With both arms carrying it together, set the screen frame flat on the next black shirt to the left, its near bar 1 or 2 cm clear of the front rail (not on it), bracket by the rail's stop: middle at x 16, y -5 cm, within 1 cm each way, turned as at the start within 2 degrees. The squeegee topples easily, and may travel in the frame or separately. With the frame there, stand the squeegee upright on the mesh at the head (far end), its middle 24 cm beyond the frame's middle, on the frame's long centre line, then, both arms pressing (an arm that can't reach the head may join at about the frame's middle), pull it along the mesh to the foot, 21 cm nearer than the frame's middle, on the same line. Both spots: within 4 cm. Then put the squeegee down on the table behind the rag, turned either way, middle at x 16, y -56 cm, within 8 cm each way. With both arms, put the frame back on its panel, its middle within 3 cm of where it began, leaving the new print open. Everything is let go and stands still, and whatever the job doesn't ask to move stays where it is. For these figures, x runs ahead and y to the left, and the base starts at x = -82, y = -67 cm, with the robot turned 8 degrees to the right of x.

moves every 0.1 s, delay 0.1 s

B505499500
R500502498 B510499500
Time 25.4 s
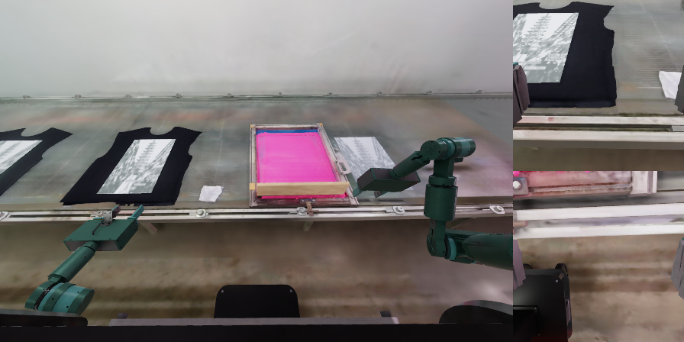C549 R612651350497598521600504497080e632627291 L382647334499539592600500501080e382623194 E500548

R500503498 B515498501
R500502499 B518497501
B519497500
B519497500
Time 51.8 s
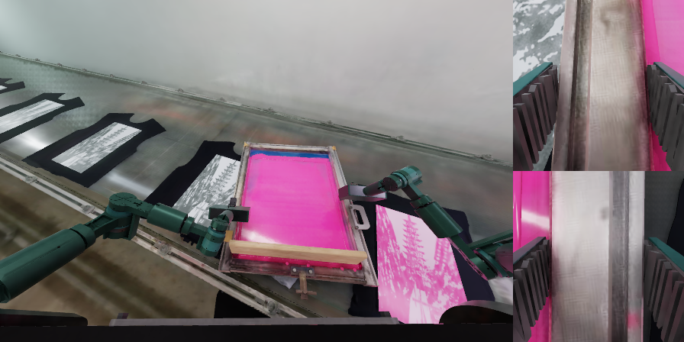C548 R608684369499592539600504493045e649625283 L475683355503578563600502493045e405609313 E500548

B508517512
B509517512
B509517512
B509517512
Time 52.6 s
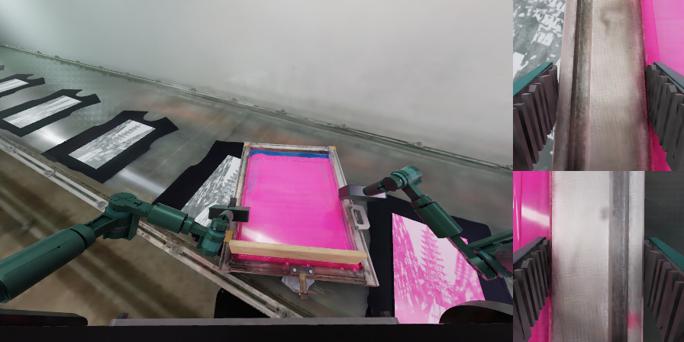C549 R611682366499592539600504492045e650623279 L477681353503578563600502492045e407607312 E500548

B509517512
B508517512
B508517513
B508517513
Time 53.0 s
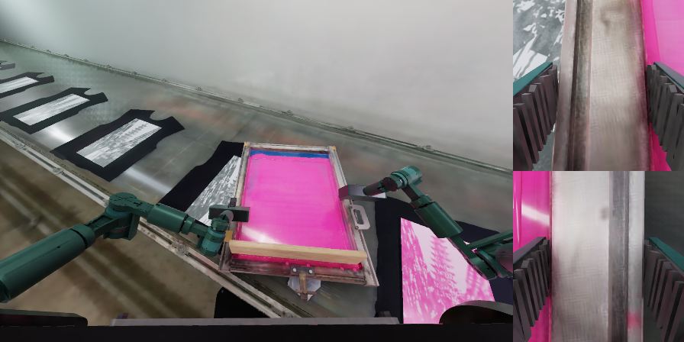C550 R607686364499592539600504492045e647627277 L473685351503578563600502493045e403611309 E500548

B508518512
B508518512
B508518512
B508518512
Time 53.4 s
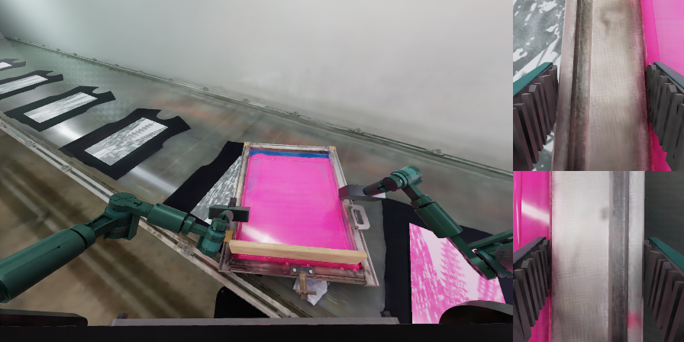C549 R610685368499592539600504493045e650626282 L476684354502578563600502493045e407610312 E500548

B507518512
B507518512
B507518513
B507518513
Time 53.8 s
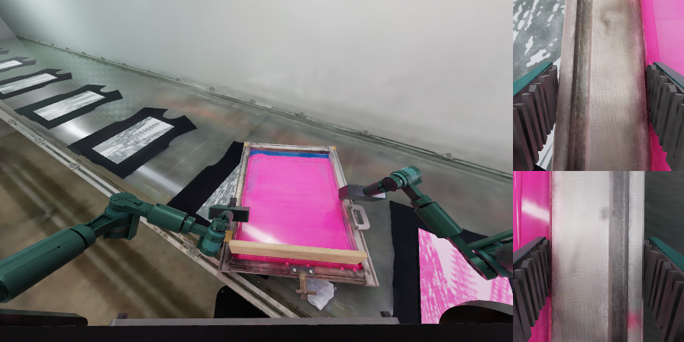C548 R611681372499592539600504493045e651622285 L477680358503578563600502493045e407605316 E500548

B505513509
B503509505
hold
hold
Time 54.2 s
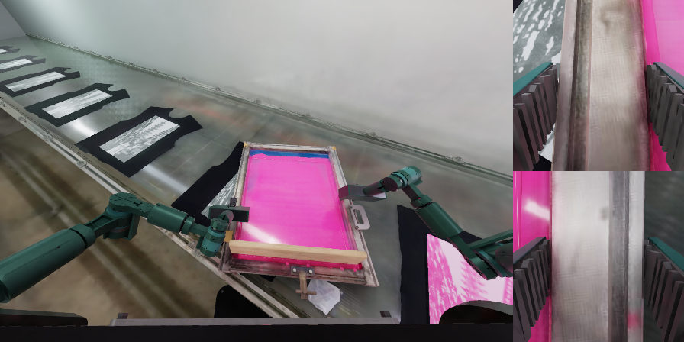C548 R608681369500592539600504492045e647622282 L474680357503578563600502492045e403606316 E500548

hold
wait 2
R497499500 L497499503500501500490
R495499500500501500490 L495500505
R492500499500502500490 L492500508500502500490
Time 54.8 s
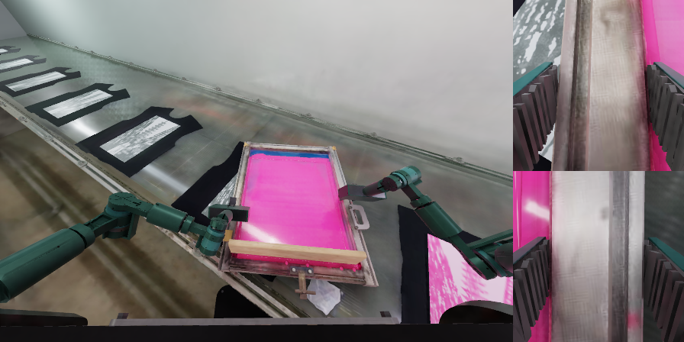C548 R607681369500592539600504491045e646622282 L473680357504578563600502491045e402605316 E500548

R491500498500502500490 L491500509500503500490
R491500498500503500490 L489500511500503500490
R491500499 L491500510
R491500499500502500490 L491500510500502500490
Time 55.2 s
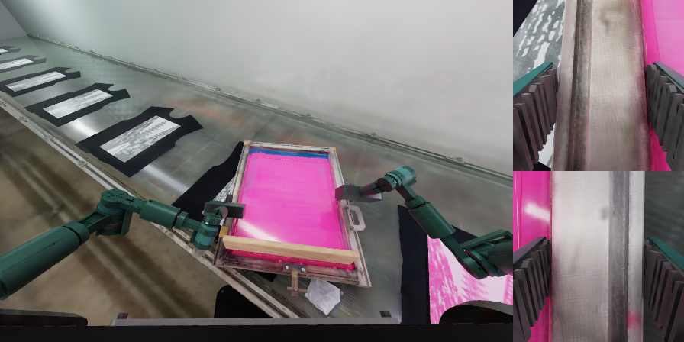C548 R603681368501592539599504487045e642624283 L469680362506578562599502487045e396604318 E500548

R491500499 L490500509500503500490
R490500498500502500490 L489500510
R490500498500503500490 L490500511501502500490
R490499499 L490500510501503500490
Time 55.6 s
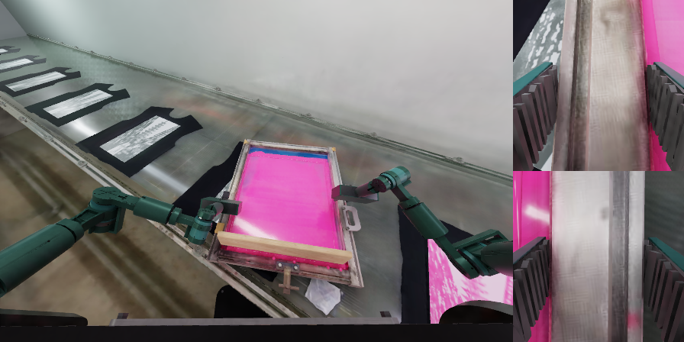C548 R600677366503592539599504484045e639622282 L465677363508578562599502485045e391599316 E500548

R490499499500502500490 L489500510
R493500499 L493500507500502500490
R493500499500502500490 L494500507
R491500498500503500490 L491500510500502500490
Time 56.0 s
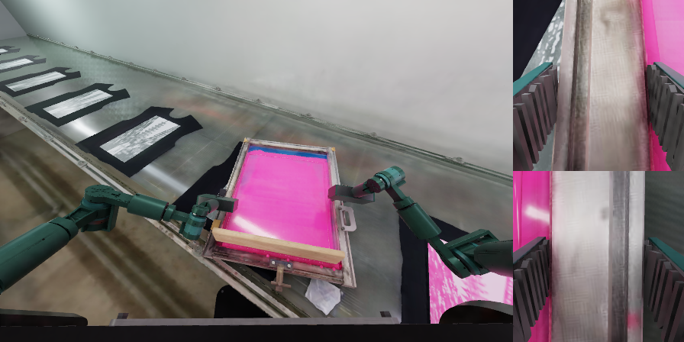C548 R596677365504592539598504482045e635624282 L462677366510578562598502482045e386598317 E500548

R490500498 L490500511500503500490
R489500498500502500490 L490499511500503500490
R489500499500503500490 L490499510500503500490
R490500499 L491500510
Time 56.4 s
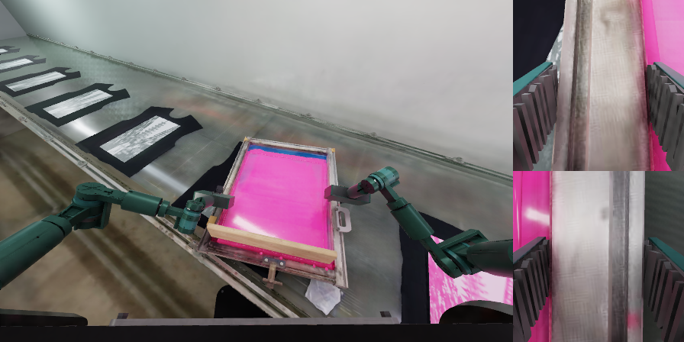C548 R592677364505592539598504478045e631625282 L458677371513577562598502478045e382596318 E500548

R490500498500502500490 L491500511500502500490
R492500499 L493500508
R491500499500502500490 L493500508500502500490
R490500499500503500490 L492500509500503500490
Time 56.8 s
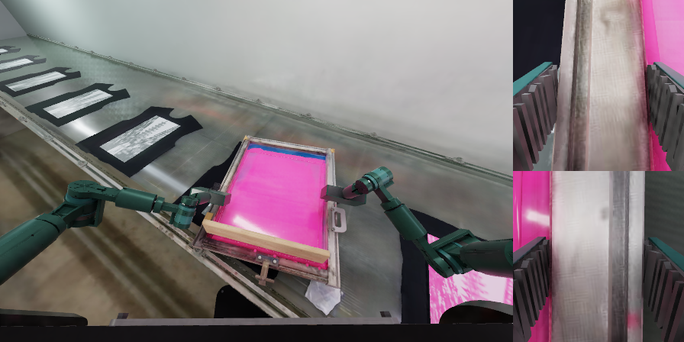C548 R589677364506592539597504475045e627626283 L454677374514578561597502475045e378594318 E500548

R488500498 L491499511500503500490
R488499498500503500490 L491499511500503500490
R489499499500503500490 L491500511500503500490
R488500499500503500490 L491500510500503500490
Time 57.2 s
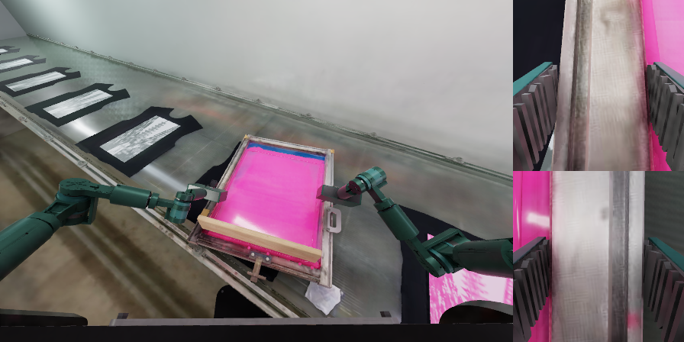C548 R584677363508592539596504472045e622627283 L450677378517578561596501472045e374592319 E500548

R488500498 L491499510500503500490
R492500498500502500490 L494500508
R491500499 L494500508500502500490
R489500499500502500490 L493499510500503500490
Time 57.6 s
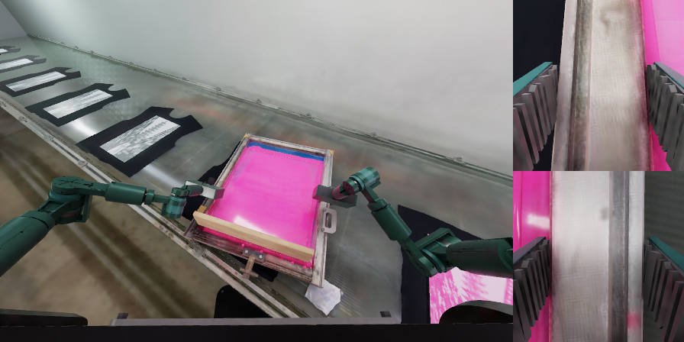C548 R580677362510592538595503468045e617628284 L447677383519578560595501468045e370590319 E500548

R487500498500503500490 L491499511501503500490
R488499499500503500490 L492500511501503500490
R488500498500503500490 L492500511500503500490
R488500498500503500490 L491499511500503500490
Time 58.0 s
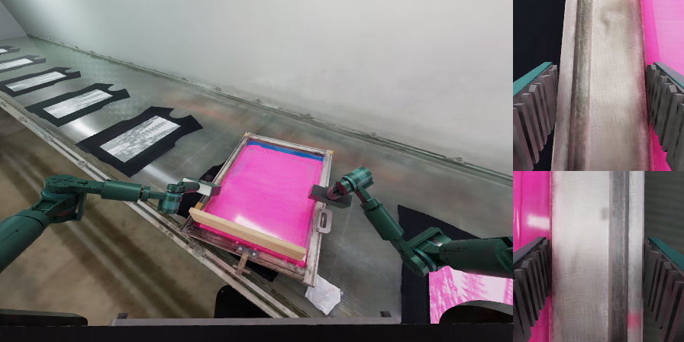C548 R575677362512592538593503464045e611628284 L443677387521577560594501465045e367589319 E500548

R488500498500503500490 L491499511500503500490
R490500499 L494499508
R490500499500502500490 L494500508500502500490
R488501499501503500490 L493501510500503500490
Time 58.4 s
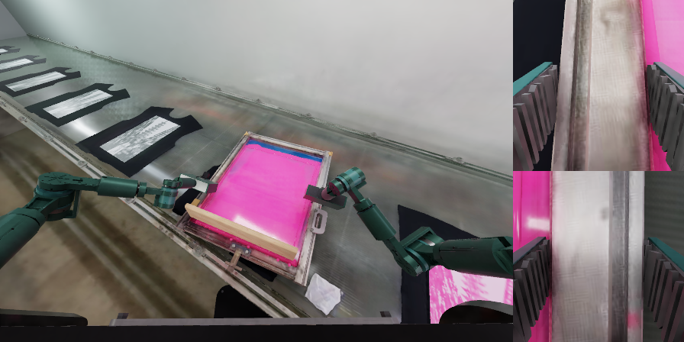C548 R571677361513592538592503462045e607628284 L440677391523577559592501462045e365587319 E500548

R487501498501503500490 L492501511500504500490
R487501498500502500490 L492501511500503500490
R487501499500502500490 L493501510500503499490
R487501499500503500490 L492501511500503500490
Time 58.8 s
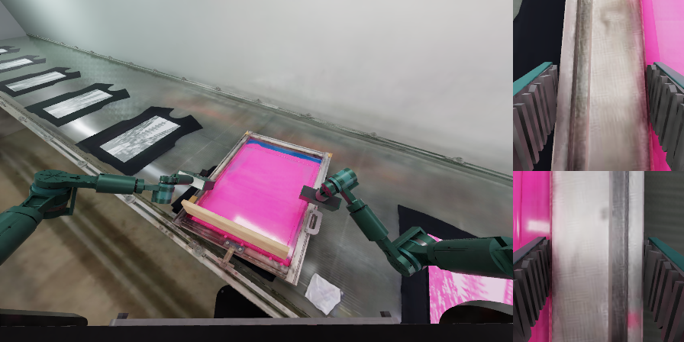C548 R566678361515592537591503458045e602628284 L436678395526577558591501458045e364585320 E500548

R487501499 L492500511500503500490
R490500500500502500490 L494500508
R491503499 L496504507501502500490
R491507499500502500490 L496508507
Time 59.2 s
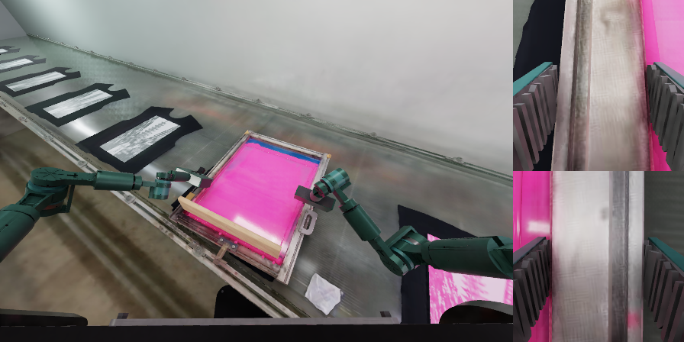C548 R561679360516591537589503455045e596627284 L433679400528577557589501455045e363584320 E500548

R490509499 L495509508500502500490
R490509499500502500490 L494509508500503500490
R490509499500503500490 L494508508
R490508499 L495508507500502500490
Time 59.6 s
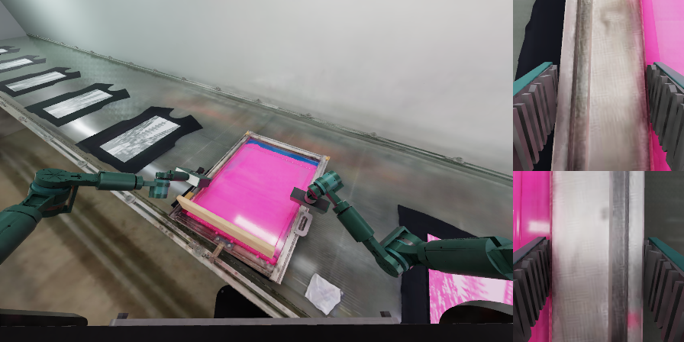C548 R558682360517592537588503452045e593627284 L430682403529577557588502453045e365585320 E500548

R491507499500502500490 L496507506
R493506499 L497506506500502499490
R495503499 L498504504
R496504499 L498504503
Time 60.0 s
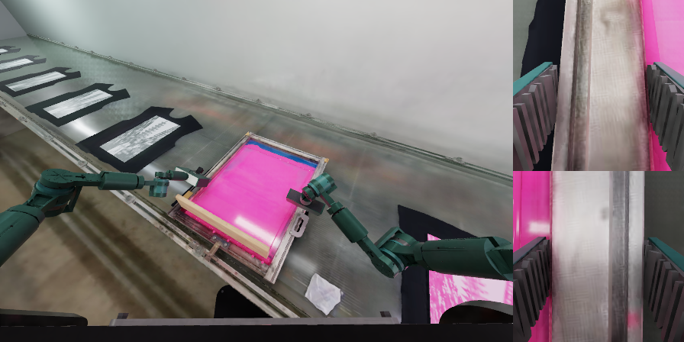C548 R555686359518592536587503450045e589627283 L428686405531577556587501450045e367586321 E500548

R497506500501501500490 L499506502
R496506500 L499506502500501500490
R496506500 L499506502
R497505500 L499505502
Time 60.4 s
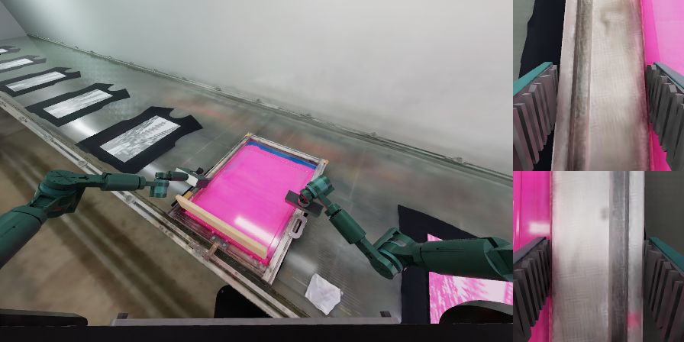C548 R554688359518591536586503449045e588627283 L428688406531577556586502449045e368587320 E500548

R498504500 L499504502
R498504500500501500490 L500504501
R497503500 L500504501
R497502500 L500504501499501499490
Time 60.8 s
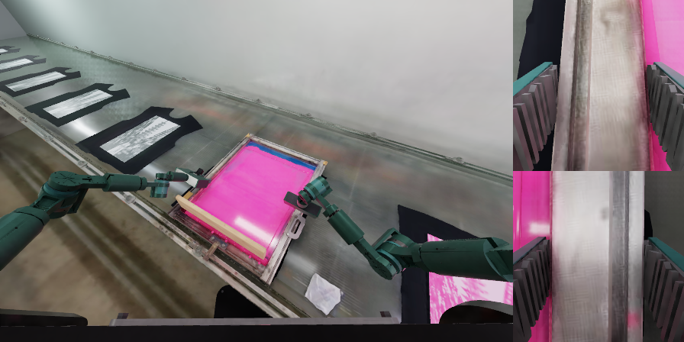C548 R553690359518591536586503449045e588627282 L427690407531577556586502449045e369588320 E500548

R498503500 L499503502
R498503500 L500502502
R499501501 L501502501
R499501500 L500502501
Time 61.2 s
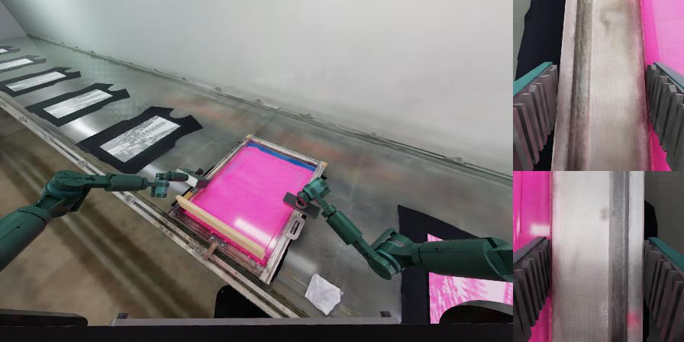C548 R552691359518592536586503448045e587627282 L427691408532577555586501448045e371588321 E500548

hold
R499501501 L501501500
R499502501 L501502500
L500502500
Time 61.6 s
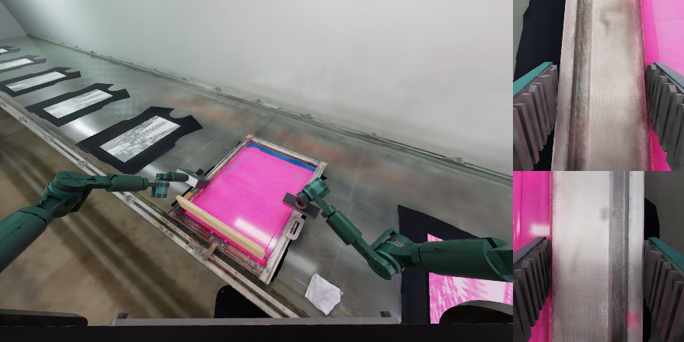C548 R552692359518592536586503448045e587627282 L427692408532577555586501448045e372589321 E500548

R500501500 L500502500
R500502500 L501502500
R499502500 L501502499
R499502501 L501502499
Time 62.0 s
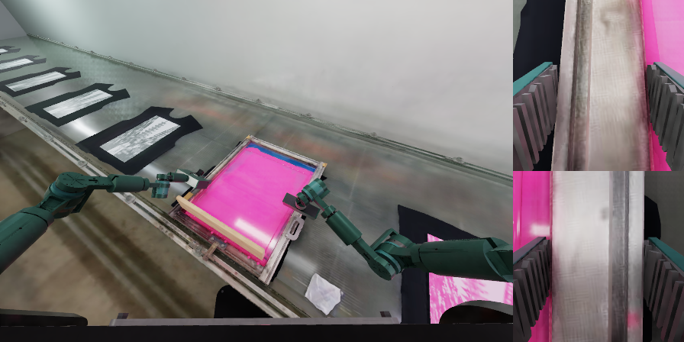C548 R552693359518592536586503448045e587627282 L427693408532577555586501448045e372589320 E500548

R499502501 L500502500
R500502500 L501502500
hold
hold
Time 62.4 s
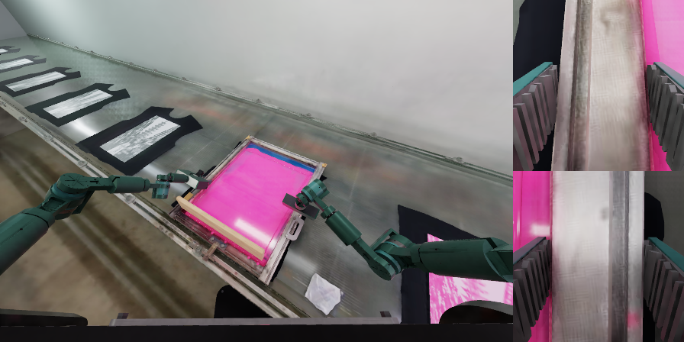C548 R552694359518592536586503448045e587627282 L427694408532577555586501448045e373590320 E500548

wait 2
R499501501 L500501501
R498502501 L499503501
R498502500 L499502500
R499502500 L499502500
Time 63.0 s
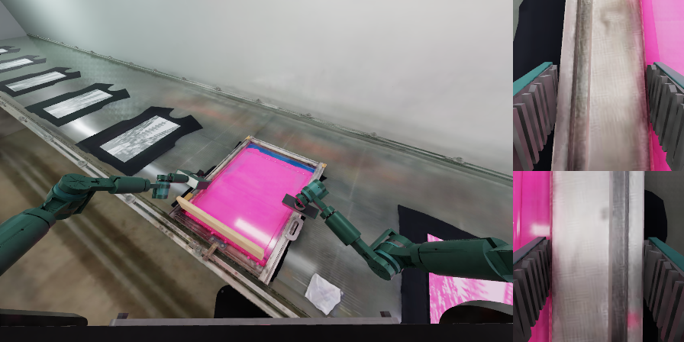C548 R552695359518591536585503448045e586627282 L426695408532577555586501448045e374591320 E500548

R499502500500501500490 L500503500
R498502500 L500503500
R498502500 L499502500
R500502500 L499502500
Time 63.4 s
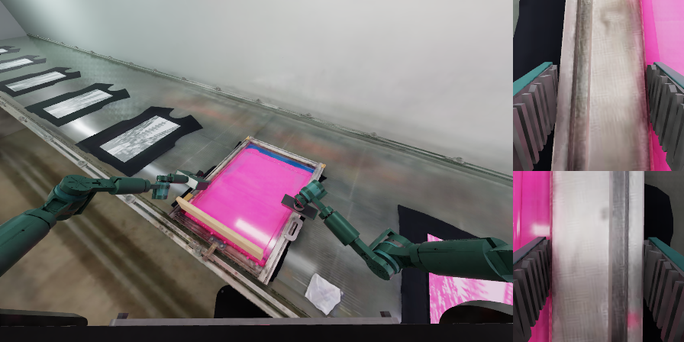C548 R551696359518591536585503448045e586626282 L425695408532577555586501448045e374591320 E500548

R500502500 L500502500
R500502500 L500502500
R500503500 L500503500
R500503500 L501503500
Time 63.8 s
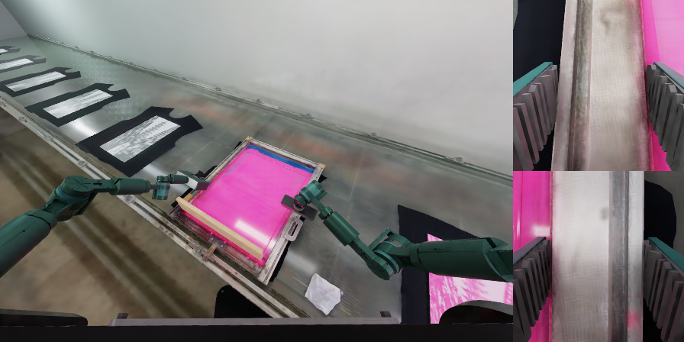C548 R551696359519591536585503448045e585626282 L426696408532577555586501448045e374592320 E500548

hold
R500501500 L500501500
R499502500 L500502500
R499502500 L499503500
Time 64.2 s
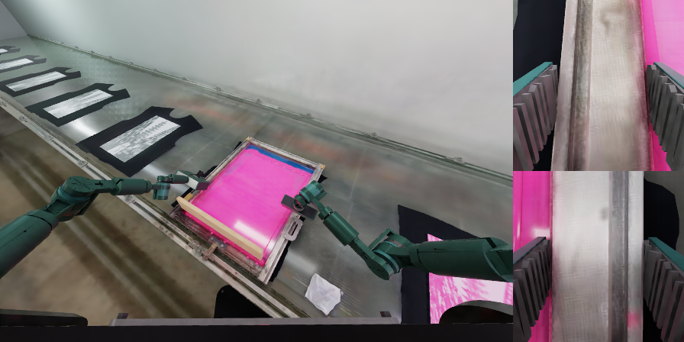C548 R551697360519591536585503448045e585626282 L426696409532577556586502448045e375592319 E500548

R500503499 L500504499
R500502499 L501503498
L500502499
hold
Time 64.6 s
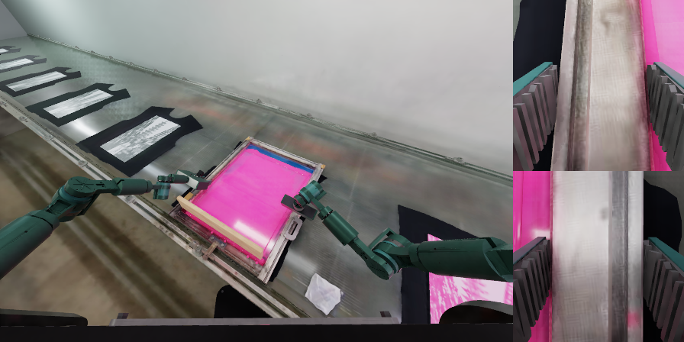C548 R551697360519591537585503448045e585626282 L426696409533576556585502448045e376593319 E500548

hold
R500502499
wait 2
R500500499500500500514 L500501499500500500514
R500500499500500500513 L500501499500500500514
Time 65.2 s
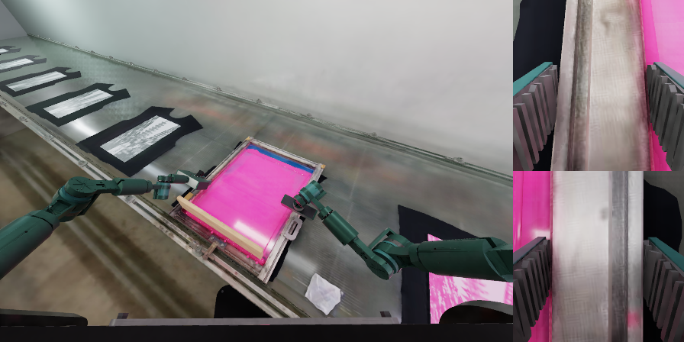C548 R551697360519591537585504448046e585626282 L426696410533576556585502448046e376593319 E500548

R500501499500500500510 L500501499500500500511
R501501498
hold
hold
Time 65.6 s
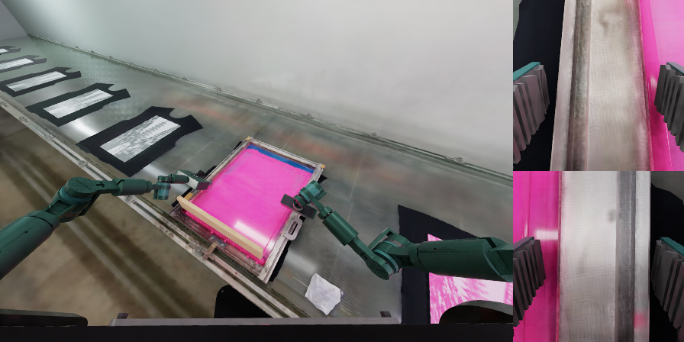C548 R550696361518591538586504448057e585626282 L426696409533576556585502448058e376593319 E500548

hold
R500496500500500500523 L500494500500500500522
R500491500500500500523 L500489500500500500522
R500482500500500500514 L502479500501502501514
R500476500 L504471499501504503500
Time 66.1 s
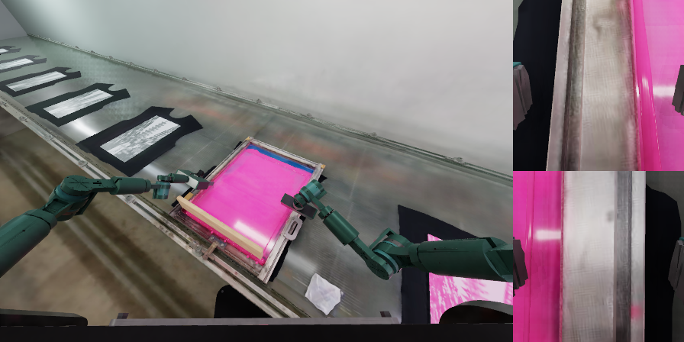C548 R550694361518591537585504448078e585626282 L427694409533576556585502447078e374590320 E500548

R500478501 L509472499503508507500
R500481500 L514476498504512510500
R500483500 L517479496504513511500
R500484500 L518478497504513511500
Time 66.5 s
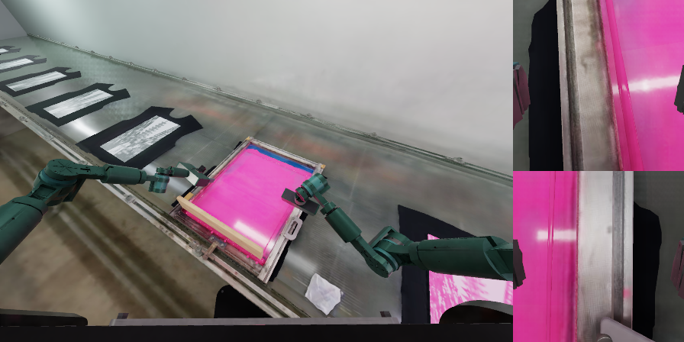C548 R550684361518591537585504448080e585626284 L431682407531578554574516435080e372578326 E500548

R500484500 L518479496504514510500
R500484500 L518479496505514510500
R500485500 L518481496505513511500
R500485500 L518481496504513511500
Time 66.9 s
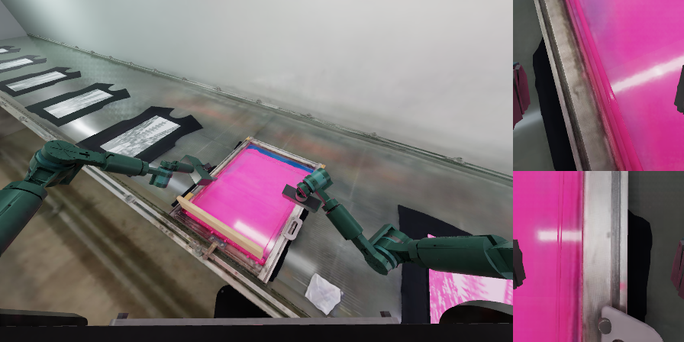C548 R550678361518591537585504448080e585625285 L438675405530579553558529424080e376568330 E500548

R500485500 L518480497504513510500
R500484500 L519480496504514511500
R500485501 L519481495504514511500
R500485500 L519481496505514511500
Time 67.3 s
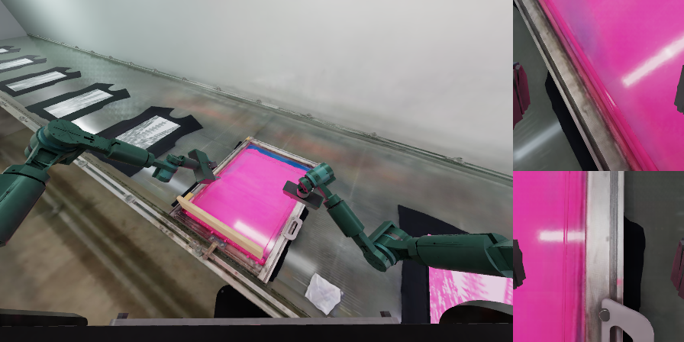C548 R550671361518591537585504448080e584624287 L446667403527581552536541416080e386556333 E500548

R500486500 L518482496505513510500
R500486500 L518482496504513510500
R500486500 L518482496504514511500
R500486500 L518482496504514511500
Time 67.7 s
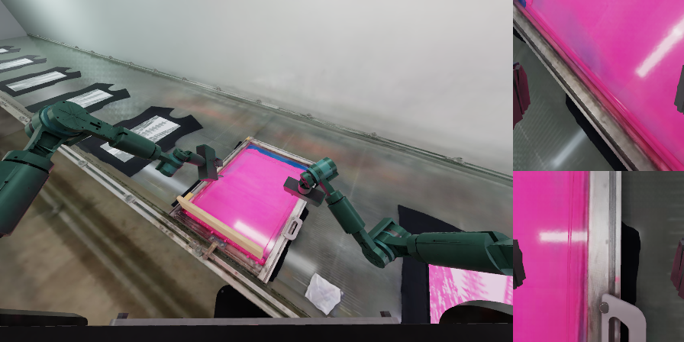C549 R550665361518591537585504448080e583623289 L453660401524582552511551414080e398545333 E500548

R500485500 L519482495504514511500
R500485500 L519482495504513511500
R500486500 L519482494504513511500
R500487500 L519483495504514510500
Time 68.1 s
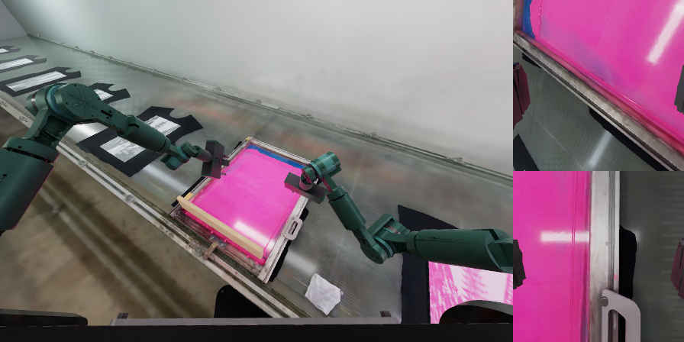C549 R550659360518591538585504448080e583621291 L460653399521583552486555418080e413534330 E500548

R500486501 L519483495504514510500
R500486500 L518483495504514511500
R500490500 L514487496503510508500
R499494500 L509492497502506505500
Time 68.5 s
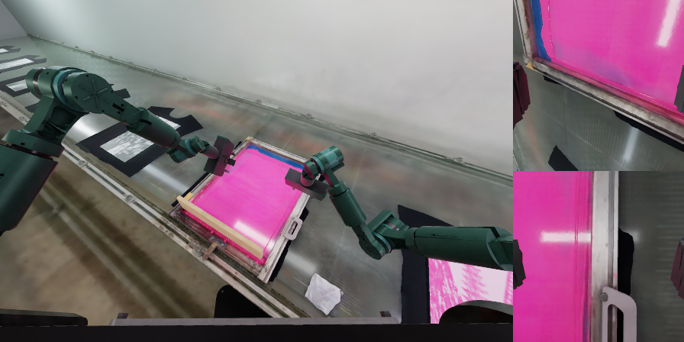C549 R550653361518591538586504448080e582619293 L469645397519583553460555427080e427527324 E500548

R500497500 L504497499501503502500
hold
hold
hold
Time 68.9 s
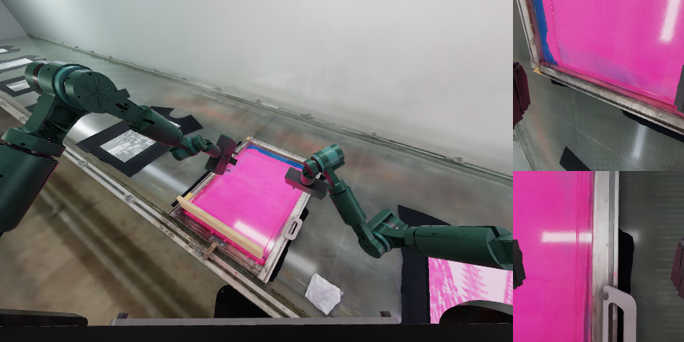C549 R550652361518591538586504449080e582619294 L469645397518583553457555428080e430525322 E500548

hold
R498499501501499500500e500500500
R494496505504497500500e502500501
R489492509507494499500e505499503
R483487512510490498500e508499505
R476484512513486498500e510499506
R469482511516483498500e513498507
